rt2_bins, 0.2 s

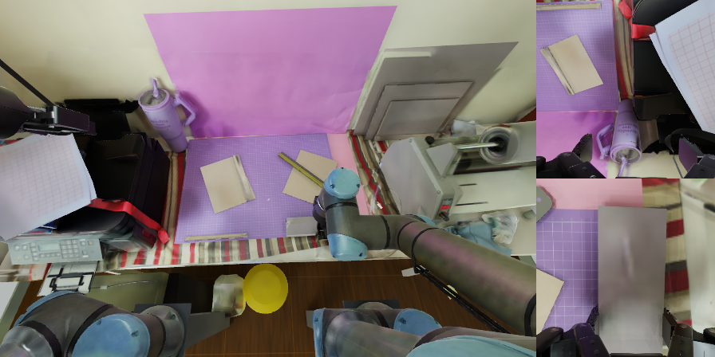R 309 -177 17, 0 0 -100, -100 -4 0, 61. L 371 372 445, 50 0 -86, -1 100 0, 87. Camera 66 -7 779, 49 0 -87, -2 -100 0

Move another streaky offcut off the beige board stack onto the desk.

0 128 128 127 128 128 128 194 128 128 128 128 128 128 2
